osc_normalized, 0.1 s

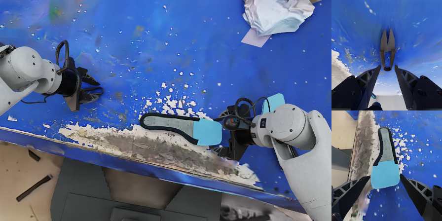R 343 -157 45, 3 47 -88, 100 -7 0, 82. L 407 196 13, 21 -55 -81, 94 35 0, 40. Camera 145 23 859, 28 -4 -96, 18 -98 9

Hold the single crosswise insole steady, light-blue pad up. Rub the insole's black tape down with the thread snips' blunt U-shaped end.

[0.000, -0.001, -0.005, 0.000, 0.000, 0.000, -1.00, -0.005, -0.005, -0.005, 0.002, 0.007, -0.002, 0.05]
